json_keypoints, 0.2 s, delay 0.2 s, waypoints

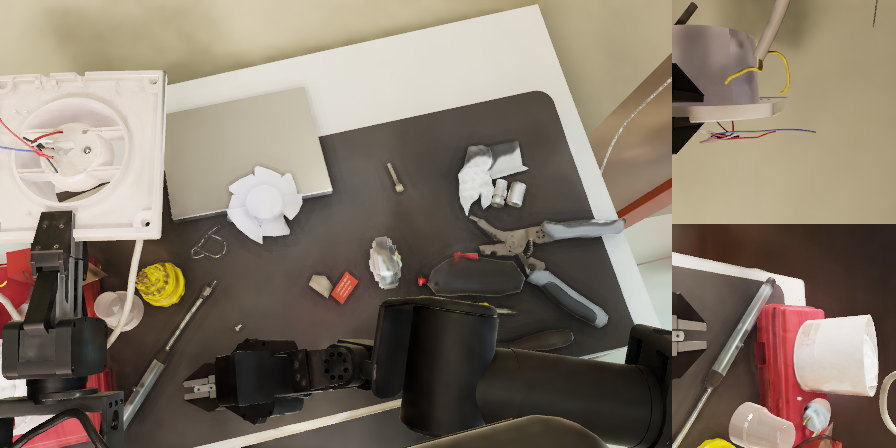R 182 158 37, 6 85 -52, 100 -7 -1, 8. L 326 211 261, 98 -15 8, -8 2 100, 11. Camera 153 7 789, 24 -5 -97, -20 -98 0
{"right": {"points": [174.8, 55.8, 99.3, 167.7, 159.3, 37.4, 195.9, 157.3, 37.2]}, "left": {"points": [207.4, 229.3, 251.5, 324.3, 211.2, 276.6, 326.8, 210.6, 246.0]}}

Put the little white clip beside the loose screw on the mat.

{"right": {"points": [195.2, 32.7, 101.7, 195.7, 136.3, 40.3, 215.6, 134.3, 40.4]}, "left": {"points": [207.1, 229.1, 251.1, 324.4, 211.0, 271.0, 326.1, 210.8, 251.1]}}
